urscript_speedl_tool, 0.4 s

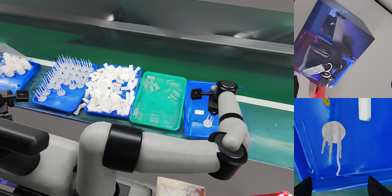R 298 787 465, 9 100 2, 23 -4 97, 54. L -555 745 411, 1 100 0, 33 0 -95, 89. Camera 932, 0 83 55, 100 0 0

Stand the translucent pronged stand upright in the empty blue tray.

speedl(in_tool([0.003, 0.000, 0.000, -0.03, 0.00, -0.01]), a=5) # right
rq_move(100) # right
speedl(in_tool([0.000, 0.000, 0.000, 0.00, 0.00, 0.00]), a=5) # left
rq_move(3) # left
